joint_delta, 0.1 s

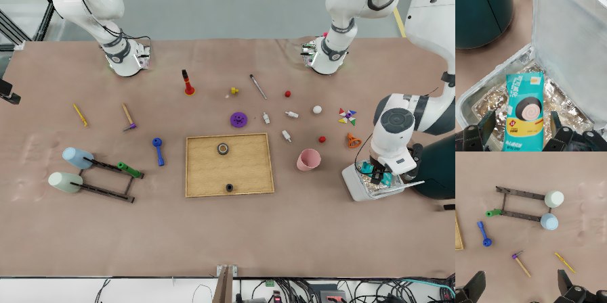R joints 2 1 -3 -82 0 80 3, 537 -529 501, -8 -1 -100, -4 -100 1, 85. L joints -10 21 10 -120 36 147 -94, 621 591 112, 17 37 -91, 90 -43 -1, 67. Camera 829 28 933, -34 -2 -94, 0 100 -2

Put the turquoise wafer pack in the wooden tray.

L505509501504499509502499
